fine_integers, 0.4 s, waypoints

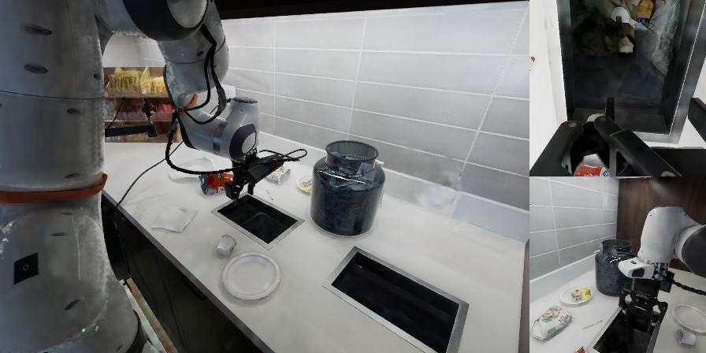R 481 226 77, 4 16 -99, -99 -10 -6, 70. Camera 25 -359 570, 60 63 -49, 72 -70 -1
48143,22589,7717,-22287,20000,1097,7002

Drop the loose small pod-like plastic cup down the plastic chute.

36448,14325,10626,-23980,17478,-879,7029
